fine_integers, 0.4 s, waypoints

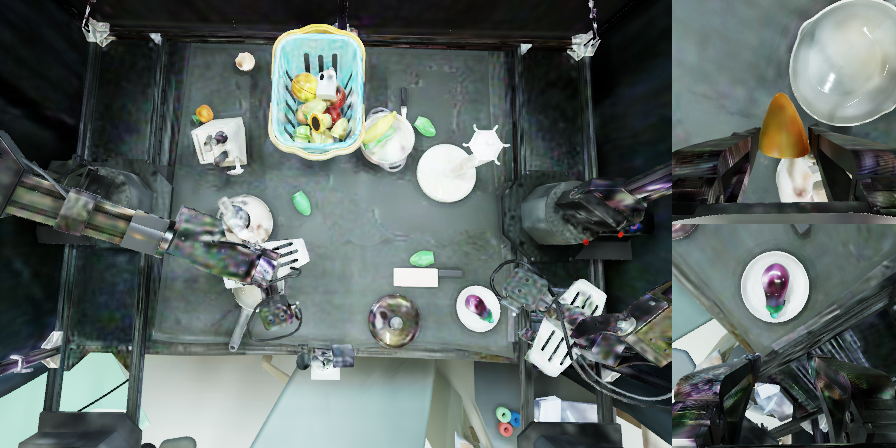R -211 -358 145, -10 -4 -99, 78 -62 -5, 38. L -110 125 87, -1 0 -100, -34 94 0, 35. Camera -101 7 717, 10 -1 -99, 3 -100 1
-21138,-35835,14523,-28178,-13690,1736,3781,-11007,12461,8730,5468,-30876,48,3512

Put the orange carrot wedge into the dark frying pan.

-21118,-35850,14522,-28189,-13711,1729,3826,-14517,16710,7148,1332,-31425,-313,0
